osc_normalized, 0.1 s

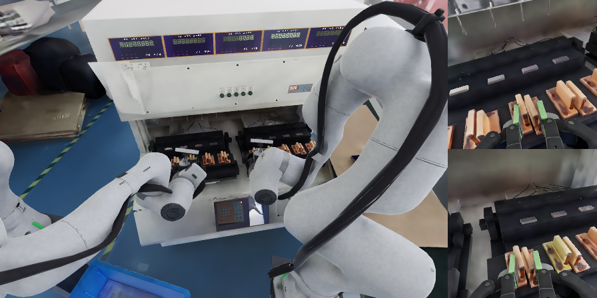R 490 -287 71, 93 11 -36, 14 -99 7, 25. L 392 -18 67, 92 13 -36, 14 -99 0, 26. Camera -229 -271 772, 71 13 -70, 18 -98 0

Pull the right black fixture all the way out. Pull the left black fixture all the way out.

[-0.006, -0.005, 0.000, 0.000, 0.000, 0.000, 1.00, -0.008, -0.003, 0.000, 0.000, 0.000, 0.000, 1.00]
